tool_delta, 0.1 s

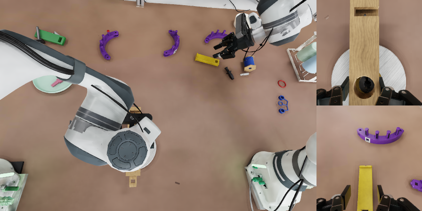R 359 626 573, -62 77 13, 21 -1 98, 52. L -27 642 107, -1 98 19, 100 0 4, 53. Camera 706, 10 92 39, 99 -10 0

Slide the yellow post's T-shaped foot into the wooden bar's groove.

R500500500500500500499 L497504503500499500460
